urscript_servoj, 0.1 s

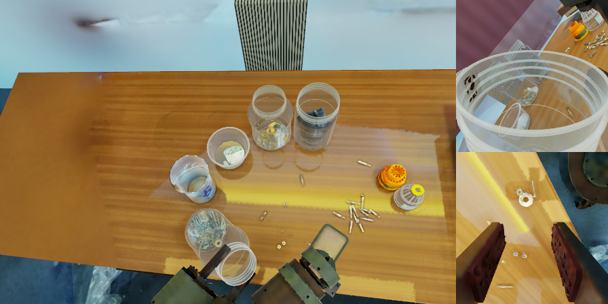R joints 131 -127 56 66 -2 -118 -14, 367 -69 87, 3 -1 -100, -88 48 -3, 30. L joints -49 -101 142 -117 69 9 17, 354 64 167, 84 -53 -6, -39 -54 -74, 71. Camera 325 -27 800, 36 21 -91, 16 -97 -16
servoj([2.2871, -2.2137, 0.9737, 1.1549, -0.0369, -2.0565, -0.2402]) # right
rq_move(165) # right
servoj([-0.8478, -1.7702, 2.4722, -2.0408, 1.2085, 0.1520, 0.2898]) # left
rq_move(46) # left

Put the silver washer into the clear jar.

servoj([2.2695, -2.1972, 1.0134, 1.0706, -0.0424, -1.9776, -0.1819]) # right
rq_move(162) # right
rq_move(83) # left
